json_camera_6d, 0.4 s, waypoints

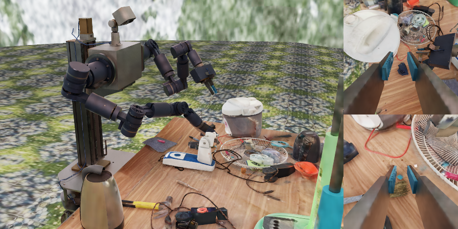R 241 145 1967, 60 59 54, 46 30 -84, 20. L 238 -128 2041, 49 87 -10, -63 27 -73, 26. Camera 846, 0 -94 -34
{"right": {"position": [0.241, 0.145, 1.967], "rotation": [0.652, -0.753, 0.087, 0.457, 0.300, -0.838], "gripper": 0.020}, "left": {"position": [0.238, -0.128, 2.041], "rotation": [0.604, -0.419, -0.678, -0.630, 0.270, -0.728], "gripper": 0.026}}

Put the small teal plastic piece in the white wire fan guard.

{"right": {"position": [0.243, 0.149, 1.970], "rotation": [0.666, -0.741, 0.087, 0.452, 0.307, -0.838], "gripper": 0.020}, "left": {"position": [0.238, -0.128, 2.041], "rotation": [0.604, -0.419, -0.678, -0.630, 0.270, -0.728], "gripper": 0.024}}
